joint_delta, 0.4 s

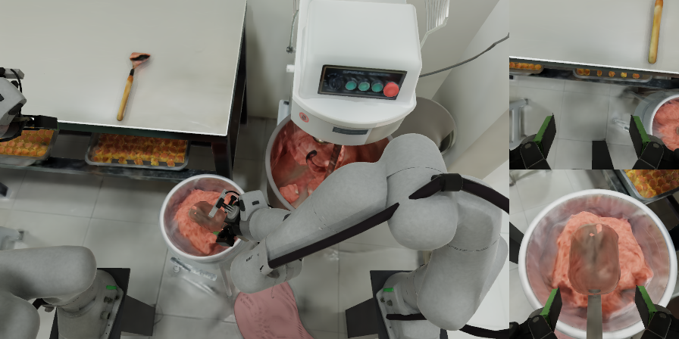R joints 48 28 36 -138 54 213 -48, 206 84 662, 32 54 -78, 90 -44 7, 88. L joints 5 -62 6 -159 1 125 9, 348 530 961, 48 -1 -88, 0 -100 1, 88. Camera -157 -4 1753, 44 -1 -90, 1 -100 1

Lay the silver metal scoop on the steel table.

R532565456551464504499500
